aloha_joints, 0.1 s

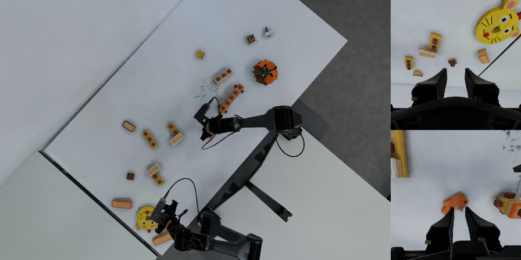R joints 44 109 -78 -4 59 44, 276 -40 36, 0 1 -100, 6 -100 -1, 24. L joints 30 48 -41 -16 53 27, 213 368 167, 55 11 -83, -19 98 0, 31. Camera 284 52 1340, 3 -3 -100, -75 -66 0
[0.525, 0.840, -0.707, -0.276, 0.924, 0.465, 0.31, 0.761, 1.907, -1.355, -0.070, 1.038, 0.775, 0.24]

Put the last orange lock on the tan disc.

[0.525, 0.840, -0.707, -0.276, 0.924, 0.465, 0.33, 0.753, 1.914, -1.327, -0.073, 1.008, 0.766, 0.26]
